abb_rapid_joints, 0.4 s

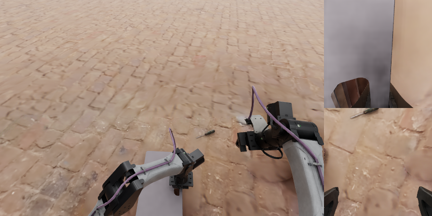R joints -12 76 89 -78 -5 -11, 279 -356 293, 43 0 -90, 0 -100 0, 90. L joints -60 134 110 -64 5 -52, 219 -97 41, -5 -7 -100, -15 -99 8, 14. Camera -69 18 859, 70 -5 -71, -6 -100 1
T_ROB_R: MoveAbsJ [-12.5,75.8,89.4,-78.4,-5.2,-11.5], vmax, fine, tool0;
T_ROB_R: g_MoveTo 89.6;
T_ROB_L: MoveAbsJ [-60.0,134.4,110.2,-63.6,4.7,-51.6], vmax, fine, tool0;
T_ROB_L: g_MoveTo 13.9;

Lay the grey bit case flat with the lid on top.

T_ROB_L: MoveAbsJ [-61.4,139.7,116.9,-67.2,1.3,-50.5], vmax, fine, tool0;
T_ROB_L: g_MoveTo 0.0;
